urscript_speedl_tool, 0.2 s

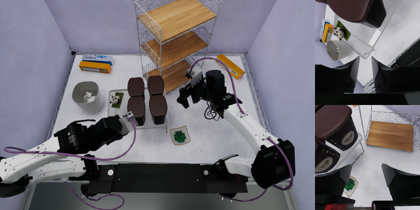R 118 742 481, -63 49 60, 71 5 71, 91. L -194 727 303, 28 72 64, 48 47 -74, 32. Camera 940, -1 87 49, 100 2 0

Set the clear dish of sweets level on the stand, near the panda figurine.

speedl(in_tool([0.010, -0.003, -0.004, -0.01, 0.01, -0.02]), a=5) # right
rq_move(0) # right
speedl(in_tool([0.040, 0.100, 0.014, -0.11, 0.05, 0.41]), a=5) # left
rq_move(166) # left
